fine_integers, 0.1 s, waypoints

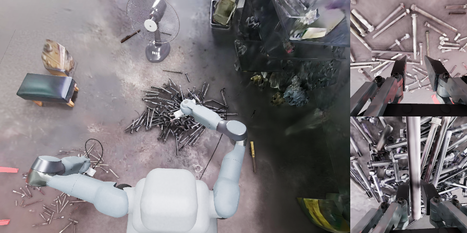R 597 -58 209, 23 4 -97, 83 51 22, 17. L 127 682 137, -12 41 -91, -90 34 27, 27. Camera 56 -19 1564, 36 2 -93, 4 -100 -1
59698,-5777,20932,14515,25682,2183,1690,12709,68228,13720,-16205,24660,6281,2720

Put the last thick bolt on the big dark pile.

61963,-6652,20708,17607,24132,2244,0,12739,68234,13748,-16228,24639,6249,2752
